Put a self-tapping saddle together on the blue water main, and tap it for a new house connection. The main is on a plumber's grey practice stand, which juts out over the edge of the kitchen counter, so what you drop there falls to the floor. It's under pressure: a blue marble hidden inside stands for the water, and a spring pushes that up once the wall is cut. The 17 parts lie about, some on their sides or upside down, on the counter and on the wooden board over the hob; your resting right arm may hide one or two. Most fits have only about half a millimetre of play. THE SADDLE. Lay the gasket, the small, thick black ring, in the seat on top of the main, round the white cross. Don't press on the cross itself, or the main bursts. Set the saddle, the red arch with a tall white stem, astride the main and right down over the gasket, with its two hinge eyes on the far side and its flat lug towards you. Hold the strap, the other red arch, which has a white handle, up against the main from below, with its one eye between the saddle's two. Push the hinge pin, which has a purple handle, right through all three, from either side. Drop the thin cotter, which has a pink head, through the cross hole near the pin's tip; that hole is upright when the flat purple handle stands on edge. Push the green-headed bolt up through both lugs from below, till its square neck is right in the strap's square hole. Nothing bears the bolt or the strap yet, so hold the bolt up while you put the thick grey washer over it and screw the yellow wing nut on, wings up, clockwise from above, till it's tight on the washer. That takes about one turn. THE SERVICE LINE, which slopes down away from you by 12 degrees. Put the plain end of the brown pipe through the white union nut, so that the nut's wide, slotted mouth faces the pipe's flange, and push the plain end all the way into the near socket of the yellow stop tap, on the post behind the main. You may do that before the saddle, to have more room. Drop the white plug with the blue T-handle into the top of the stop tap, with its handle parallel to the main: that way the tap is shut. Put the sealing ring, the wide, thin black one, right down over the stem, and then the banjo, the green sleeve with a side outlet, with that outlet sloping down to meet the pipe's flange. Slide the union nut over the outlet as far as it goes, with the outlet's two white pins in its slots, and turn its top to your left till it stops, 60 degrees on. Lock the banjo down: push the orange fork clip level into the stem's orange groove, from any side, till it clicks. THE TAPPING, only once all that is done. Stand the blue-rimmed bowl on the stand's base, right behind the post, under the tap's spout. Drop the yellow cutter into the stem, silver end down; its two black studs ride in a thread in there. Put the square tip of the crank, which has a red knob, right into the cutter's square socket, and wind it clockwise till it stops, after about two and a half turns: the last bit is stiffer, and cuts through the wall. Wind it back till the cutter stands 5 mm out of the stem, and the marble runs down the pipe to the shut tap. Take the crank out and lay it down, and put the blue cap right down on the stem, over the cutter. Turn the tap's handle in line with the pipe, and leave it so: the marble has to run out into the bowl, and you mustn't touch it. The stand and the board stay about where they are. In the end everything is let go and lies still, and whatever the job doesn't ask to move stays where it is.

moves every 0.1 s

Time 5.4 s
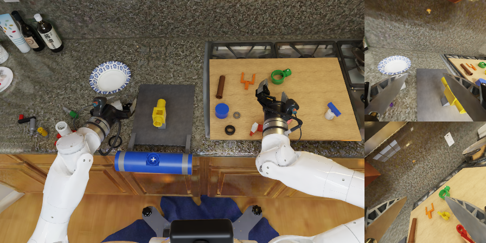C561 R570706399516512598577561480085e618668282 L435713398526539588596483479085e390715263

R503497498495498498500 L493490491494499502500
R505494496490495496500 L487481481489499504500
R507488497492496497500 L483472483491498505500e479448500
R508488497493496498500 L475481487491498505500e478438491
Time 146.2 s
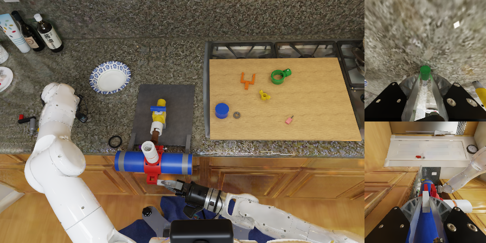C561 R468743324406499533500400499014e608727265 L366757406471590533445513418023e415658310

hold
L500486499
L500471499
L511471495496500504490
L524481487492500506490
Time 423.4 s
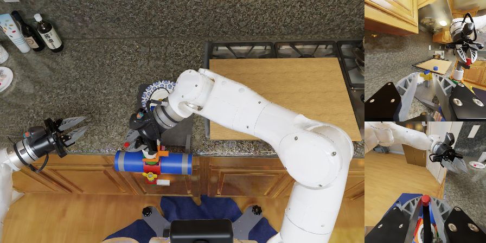C561 R446693338425561475468500595015e559630304 L413695363584504554554499416032e382672252

R498504535
R508504534
R514504532
R522504527
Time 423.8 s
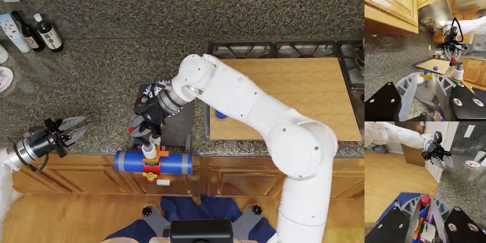C561 R449694351425561475468500595015e556635309 L413695363584504554554499416032e382672252

R527505522
R532503513
R534503507
R533502497
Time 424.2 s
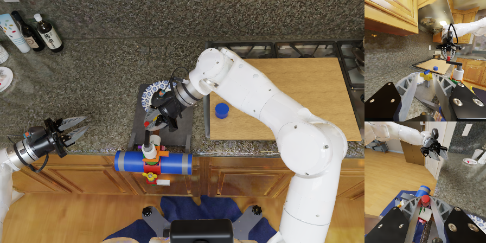C561 R461695355425562475468500595015e562636309 L413695363584504554554499416032e382672252

R532502490
R528501481
R524502476
R516502471
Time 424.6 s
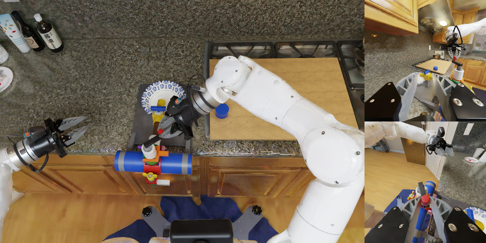C561 R472696347425562475469500595015e572632303 L413695363584504554554499416032e382672252

R510502468
R501501466
R494501467
R485501470
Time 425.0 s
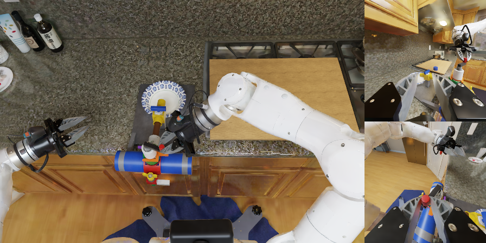C561 R471697335425562476469500595015e577629297 L413695363584504554554499416032e382672252

R479501473
R473502480
R469502486
R467503495
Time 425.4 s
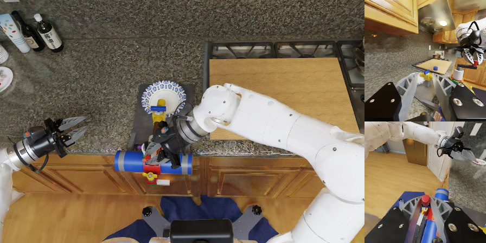C561 R460697328425561475469500595015e573626296 L413695363584504554554499416032e382672252

R467503502
R480502503
R484502508
R483502513
